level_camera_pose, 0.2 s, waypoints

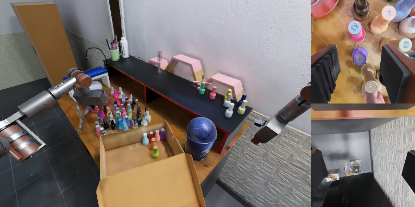R 457 509 432, 1 96 27, 78 -17 60, 72. L -352 558 693, 3 94 33, 100 0 -9, 37. Base. Head 0 37. Camera 676, 0 61 80, 100 0 0
R614627358501596527578483560072 L412639423503594533600500491037 B500500500 E500500

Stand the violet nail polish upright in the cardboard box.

L412642423504594534600500491043
